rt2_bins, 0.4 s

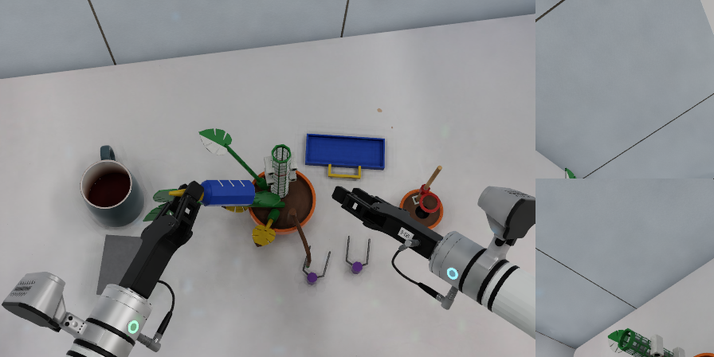R 377 -117 202, 69 62 -36, 16 -62 -77, 38. L 377 85 276, 85 -51 -11, -21 -53 82, 18. Camera 102 23 1030, 35 -4 -94, -11 -99 0

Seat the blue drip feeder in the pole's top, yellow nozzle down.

0 122 143 133 187 131 129 70 120 130 127 81 133 130 255
